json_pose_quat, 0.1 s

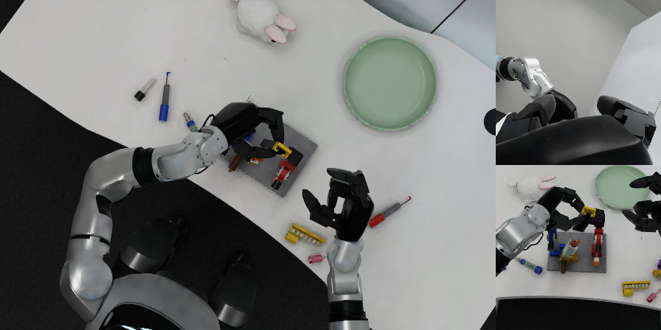R 347 -105 292, 13 94 32, 85 -27 45, 48, tips -12 45 136, -14 102 133, -47 33 64. L 371 -7 201, -8 -85 -52, 100 -7 -4, 15, tips 4 71 123, 6 93 129, 44 39 55. Camera 242 -26 1392, 6 4 -100, 50 -87 0
{"right": {"position": [0.347, -0.105, 0.292], "rotation": [0.368, -0.332, -0.477, -0.726], "gripper": 0.048, "thumb": [-0.012, 0.045, 0.136], "index": [-0.014, 0.102, 0.133], "middle": [-0.047, 0.033, 0.064]}, "left": {"position": [0.371, -0.007, 0.201], "rotation": [0.321, 0.632, 0.602, -0.367], "gripper": 0.015, "thumb": [0.004, 0.071, 0.123], "index": [0.006, 0.093, 0.129], "middle": [0.044, 0.039, 0.055]}}

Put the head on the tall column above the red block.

{"right": {"position": [0.347, -0.106, 0.292], "gripper": 0.054, "index": [-0.013, 0.101, 0.133]}, "left": {"position": [0.372, -0.007, 0.194], "rotation": [0.318, 0.632, 0.604, -0.366], "gripper": 0.000}}
